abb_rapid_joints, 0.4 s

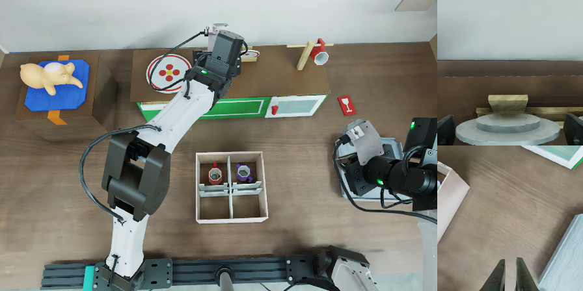R joints -17 59 62 -69 -21 -39, 229 -256 231, 45 23 -86, 45 -89 0, 5. L joints -30 128 108 -18 -24 -18, 571 17 177, 82 1 -57, 2 -100 0, 79. Camera 68 28 791, 35 -1 -94, -3 -100 0
T_ROB_R: MoveAbsJ [-17.0,59.5,62.4,-69.4,-20.6,-39.4], vmax, fine, tool0;
T_ROB_R: g_MoveTo 4.9;
T_ROB_L: MoveAbsJ [-29.6,128.1,107.7,-18.1,-23.5,-17.8], vmax, fine, tool0;
T_ROB_L: g_MoveTo 79.1;

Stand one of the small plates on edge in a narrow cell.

T_ROB_R: g_MoveTo 4.7;
T_ROB_L: MoveAbsJ [-29.1,129.5,108.8,-17.8,-23.2,-17.5], vmax, fine, tool0;
T_ROB_L: g_MoveTo 80.0;
